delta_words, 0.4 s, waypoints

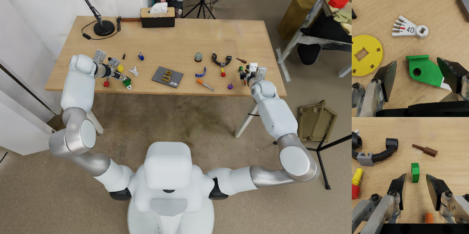R 402 830 762, 0 50 87, 100 0 0, 30. L -287 828 713, 34 79 50, 83 0 -56, 59. Camera 877, 1 88 48, 100 -1 0

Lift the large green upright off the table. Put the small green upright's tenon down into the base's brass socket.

R right 1 down 18 away 16 ccw 4 close 1 L right 10 down 27 away 12 tipnear 1 close 1
